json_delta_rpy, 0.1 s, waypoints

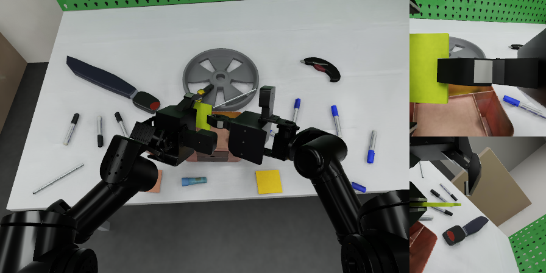R 393 -6 194, 44 88 -20, 66 -47 -59, 4. L 415 30 185, 66 -47 -58, -61 12 -79, 108. Camera -1 -1 857, 46 2 -89, -3 -100 -4

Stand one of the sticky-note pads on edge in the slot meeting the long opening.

{"right": {"position": {"x": 1.7, "y": -1.5, "z": -0.8}, "rotation": {"roll": -0.6, "pitch": -0.4, "yaw": -0.3}, "grip": 0.00}, "left": {"position": {"x": -9.7, "y": 10.3, "z": 10.0}, "rotation": {"roll": -0.1, "pitch": -0.1, "yaw": -0.3}}}
